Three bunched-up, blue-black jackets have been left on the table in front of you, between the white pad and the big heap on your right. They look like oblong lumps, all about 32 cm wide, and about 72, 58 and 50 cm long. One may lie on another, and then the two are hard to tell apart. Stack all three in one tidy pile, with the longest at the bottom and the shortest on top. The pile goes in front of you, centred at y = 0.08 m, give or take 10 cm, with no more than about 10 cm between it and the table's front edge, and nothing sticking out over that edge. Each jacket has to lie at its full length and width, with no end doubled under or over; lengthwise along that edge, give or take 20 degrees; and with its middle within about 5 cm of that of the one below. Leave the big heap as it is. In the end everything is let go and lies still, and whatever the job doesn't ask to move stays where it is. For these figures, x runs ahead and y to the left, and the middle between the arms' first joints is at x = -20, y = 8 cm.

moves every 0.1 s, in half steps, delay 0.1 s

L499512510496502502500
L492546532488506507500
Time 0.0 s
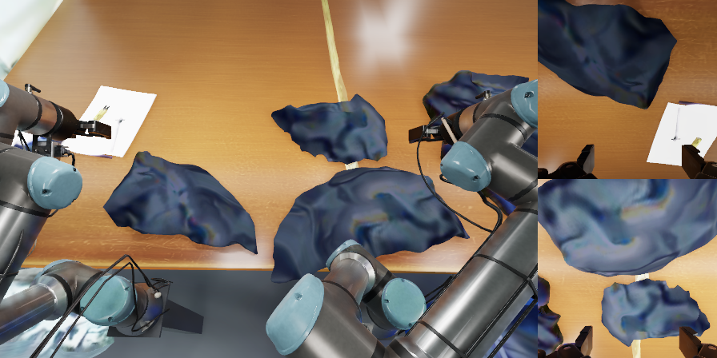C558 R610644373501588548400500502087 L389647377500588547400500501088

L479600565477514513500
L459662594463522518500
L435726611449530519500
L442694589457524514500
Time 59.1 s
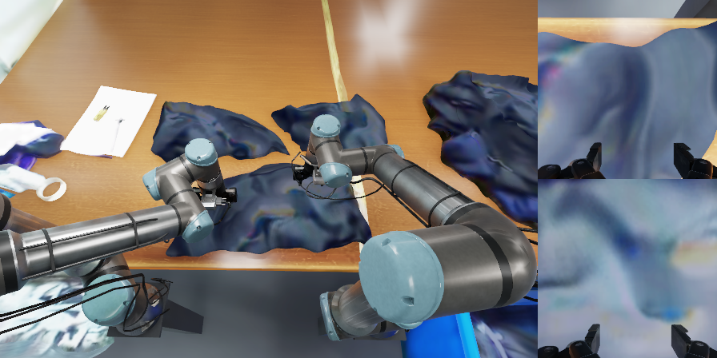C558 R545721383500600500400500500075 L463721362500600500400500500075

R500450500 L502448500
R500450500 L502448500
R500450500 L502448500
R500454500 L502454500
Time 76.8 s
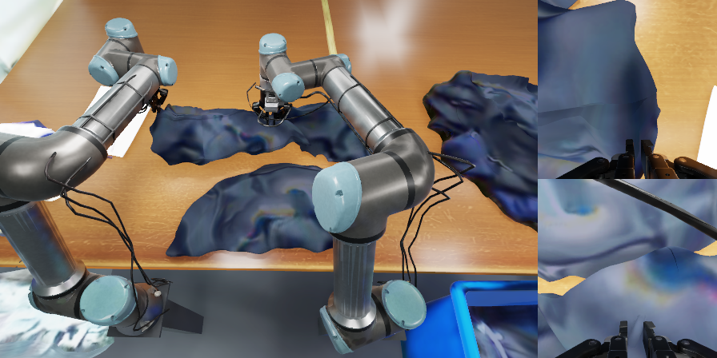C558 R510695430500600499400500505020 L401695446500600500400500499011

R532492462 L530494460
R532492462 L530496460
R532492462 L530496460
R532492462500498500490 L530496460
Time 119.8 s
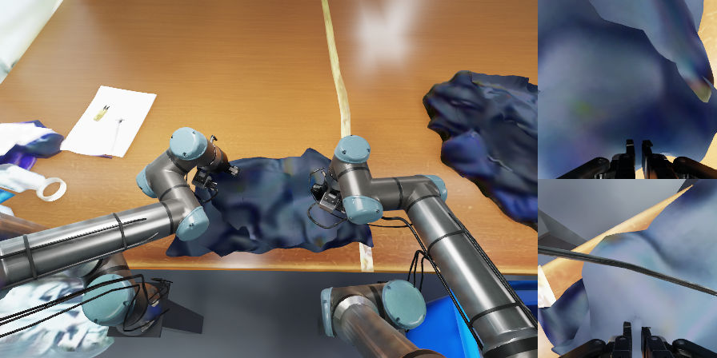C558 R554706351500600500413500549012 L473700385519591536411500546010

R498516498 L502512498
R498516498 L502510498
R498514498 L502510498
R498512498 L502510498
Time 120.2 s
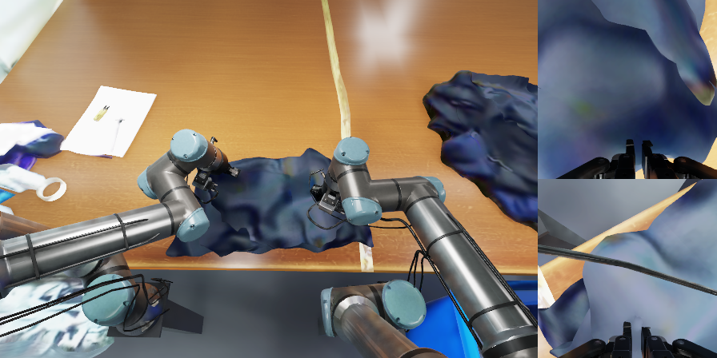C558 R554708351500600500413500549013 L473702385519591536411500546010

R498512498 L502508498
R498512498 L502508498
R498512498 L502508498
R498512498 L502508500
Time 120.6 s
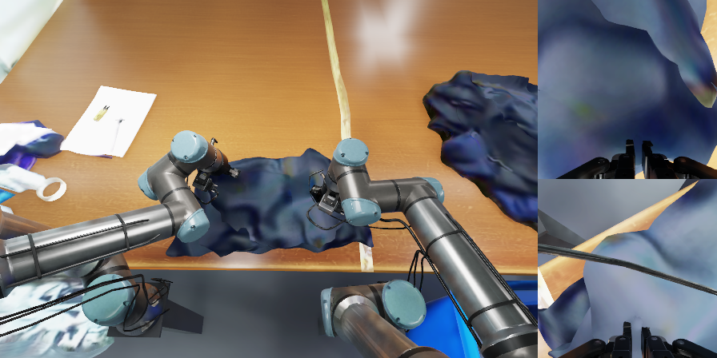C558 R554709351500600500413500549013 L473703385519591536411500546010

R498512498 L502508500
R498512496 L502508500
R498512496 L502508498
R498512496 L502508498
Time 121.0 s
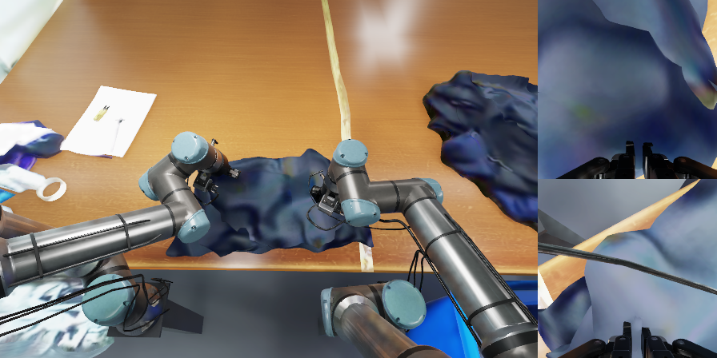C558 R554710351500600501413500549013 L473704385519591536411500546011

R498510496 L502506498
R498508498498502500540 L502504498500502498540
R498506498498502500540 L502504498500502498540
R498506498498502500540 L502502498500502498540
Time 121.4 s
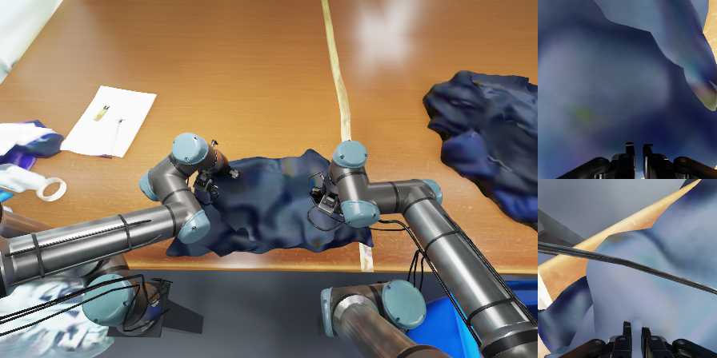C558 R554711351500600500413500550013 L473705385519591536411500546011

R498504498498500500540 L502502498500500500540
R498504498498500500540 L500502498500500500540
R500502498500500500540 L498502498500500500540
R500502498500500500529 L498502498500500500532
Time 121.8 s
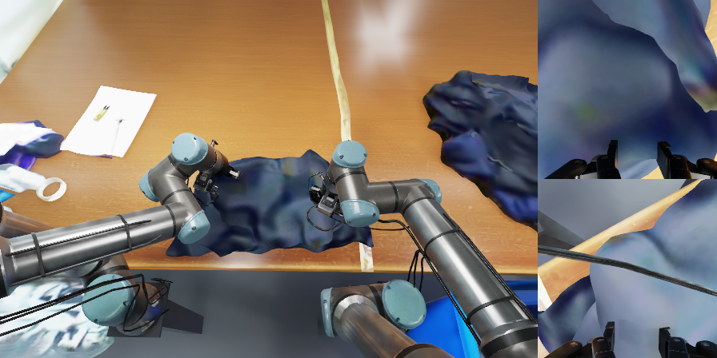C558 R553711351500600500413500550053 L473705385519591536411501546050

R500500498500500500522 L500500498500500500525
R500500498500500500519 L500500500500500500523
R500500500500500500509 L502498500500500500515
hold
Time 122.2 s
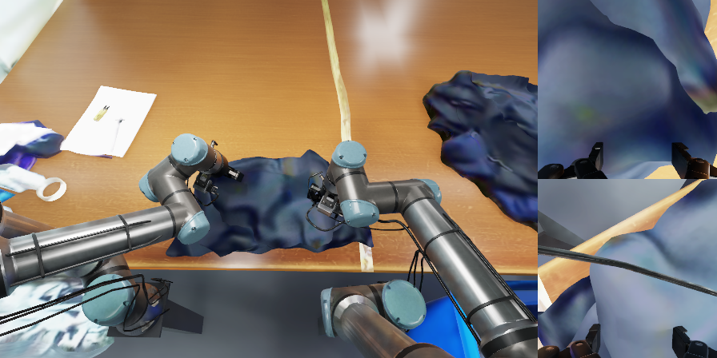C558 R553711351500600500413500550075 L473705385519591536411501546076

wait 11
R500488500 L498490500
R500476500 L498478500
R500464500 L498466500
R500456500 L500456500
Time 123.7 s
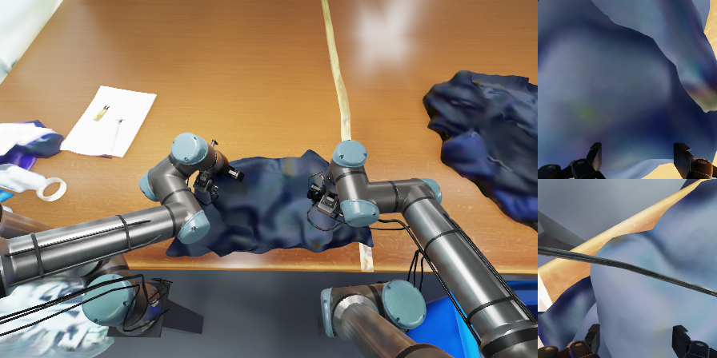C558 R553710351500600500413500550075 L473703385519591536411500546075

R500452500 L500452500
R500450500 L498450500
R500450500 L498448500
R500460500 L498460500
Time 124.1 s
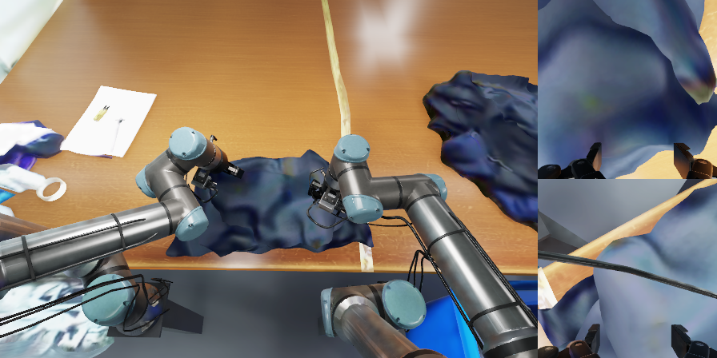C558 R553704351500600500413500550075 L473698385519591536411500546075

R504460502 L496460502
R508460502 L492460504
R510458503 L490456504
R512454503 L488454505
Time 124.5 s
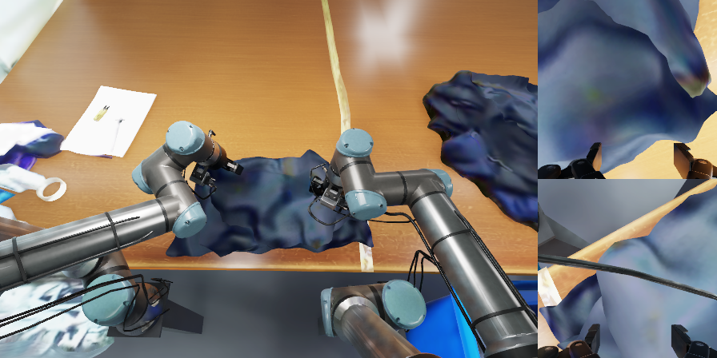C558 R554699351500600500413500550075 L472693385519591536411500546075

R514452503 L486452505
R514452503 L486452505
R514452503 L486450505
R510462503 L488462503
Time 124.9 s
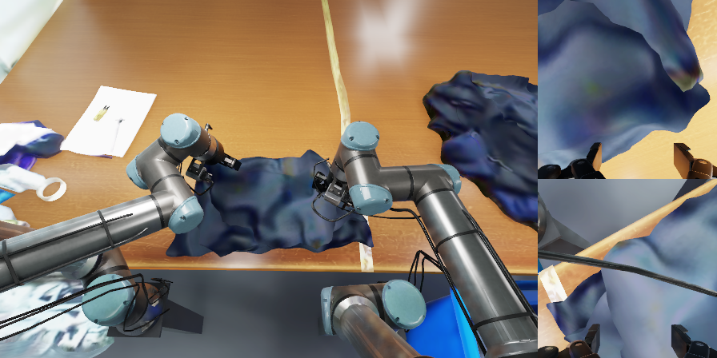C558 R556694352500600500413500550075 L471688385519591536411500546075

R514464505 L484464505
R518466507 L480466505
R524466507 L474464507
R528464509 L472462509
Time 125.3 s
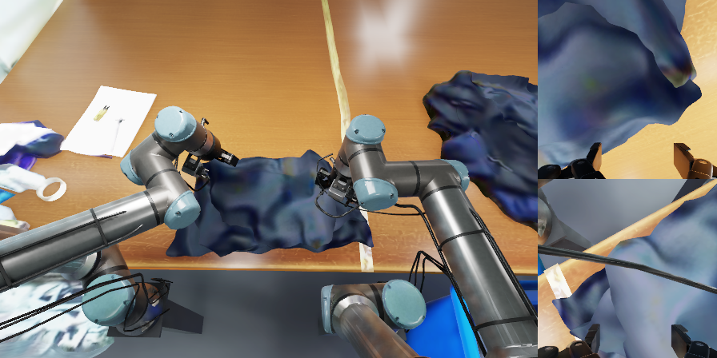C558 R557690352500600500413500550075 L469683386519591536411500546075

R530462508 L470462509
R530462508 L468460510
R530460508 L468460510
R524470507 L476470507
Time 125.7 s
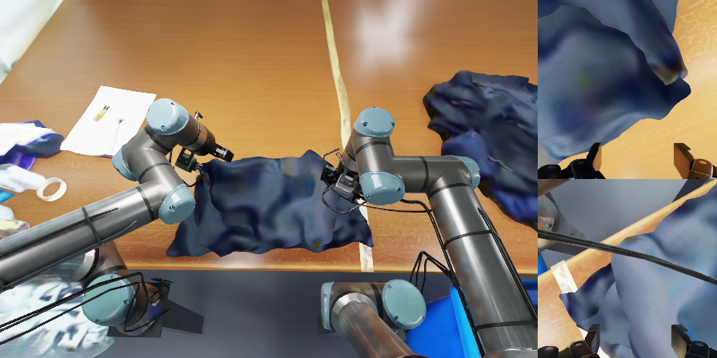C558 R561685353500600500413500550075 L466679387519591536411500546075

R526470507 L474470507
R526472507 L472472509
R530470508 L468470510
R532468508 L466468510
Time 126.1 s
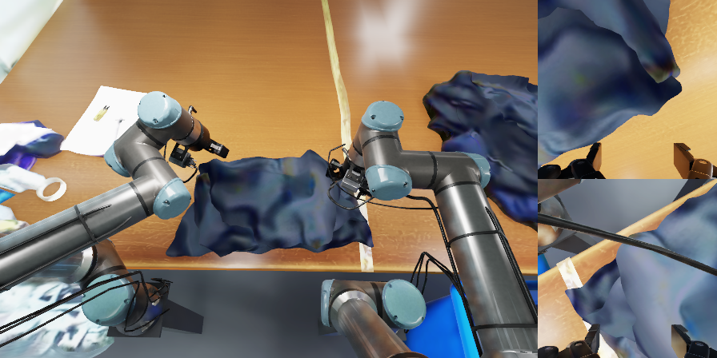C558 R564682354500600500413500550075 L462675388519591536411500546075

R535468510 L465466512
R537466510 L465466512
R537466510 L465466512
R528474509 L472474509
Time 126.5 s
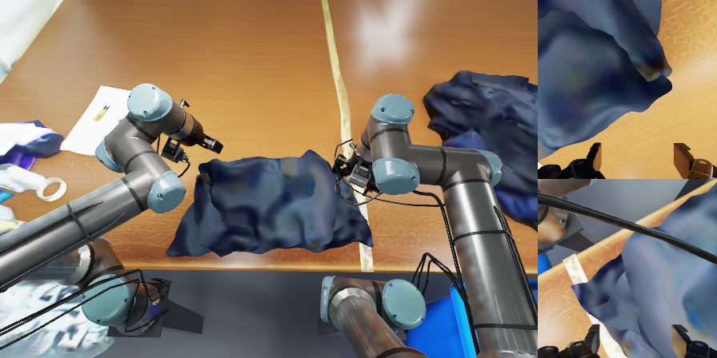C558 R568678355500600500413500550075 L458672390519591536411500546075

R528474509 L470474507
R530474508 L470472507
R532472508 L468470510
R534468508 L466468510
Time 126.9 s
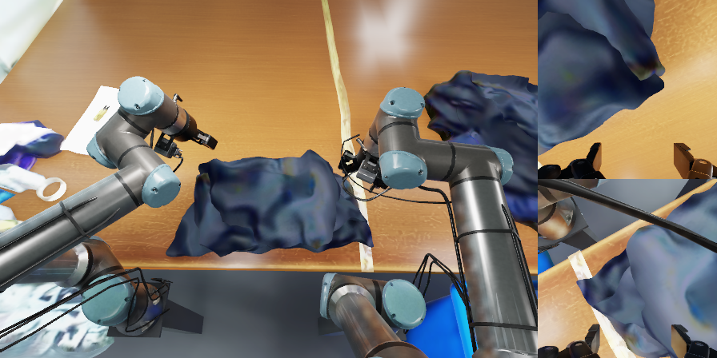C558 R572675356500600500413500550075 L455668391519591536411500546075

R536468508 L465466512
R537468510 L463466512
R537468510 L463466512
R528474509 L470474507
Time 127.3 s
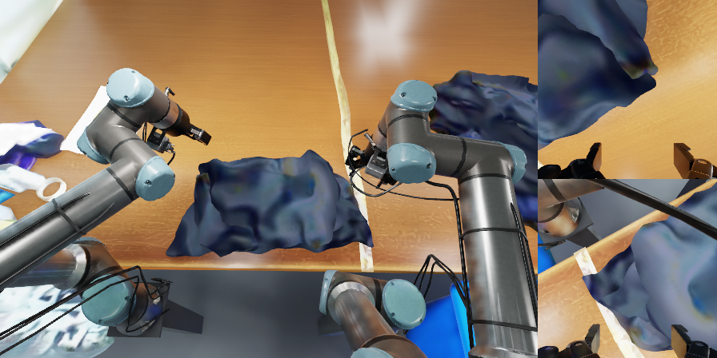C558 R576671357500600500413500550075 L451665392519591536411500546075

R520482505 L480482505
R512490503 L488488503
R506496502 L494494500
R504498502 L496496500
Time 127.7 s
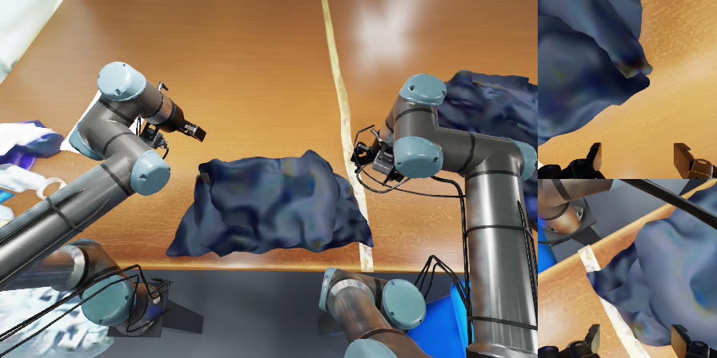C558 R578669358500600500413500550075 L448663393519591536411500546075

hold
hold
hold
hold
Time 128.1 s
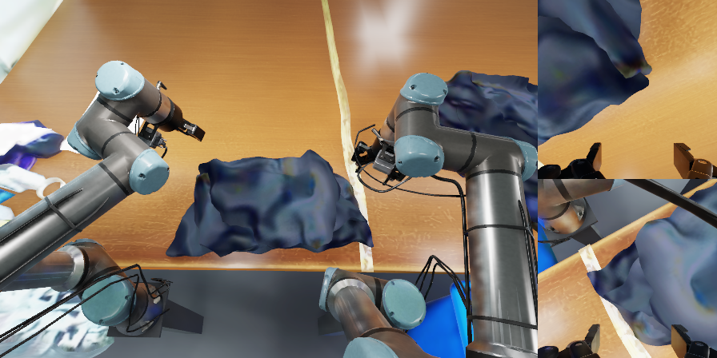C558 R579669358500600500413500550075 L448662393519591536411501546075

hold
hold
hold
hold
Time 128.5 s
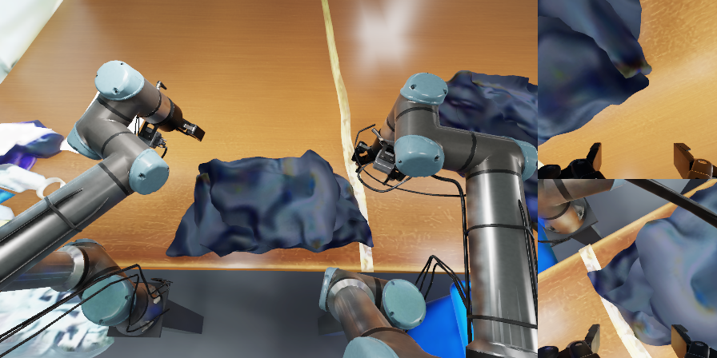C558 R579669358500600500413500550075 L448662393519591536411501546075

hold
hold
hold
hold
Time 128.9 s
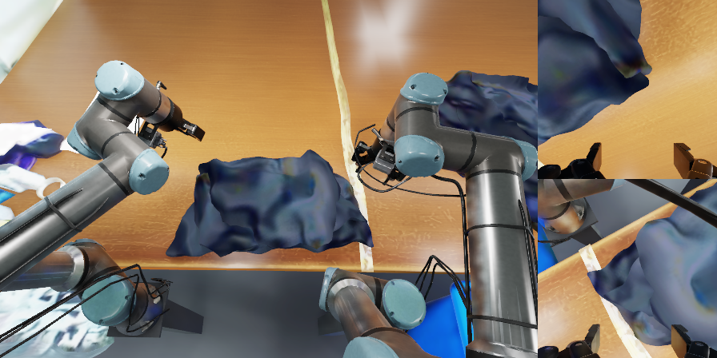C558 R579669358500600500413500550075 L448662393519591536411501546075

hold
hold
hold
hold
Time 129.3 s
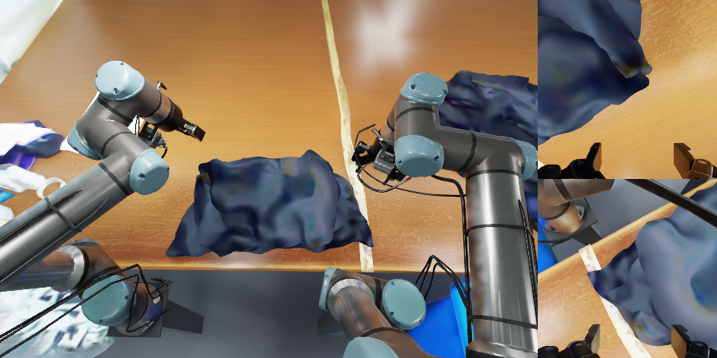C558 R579669358500600500413500550075 L448662393519591536411501546075

done
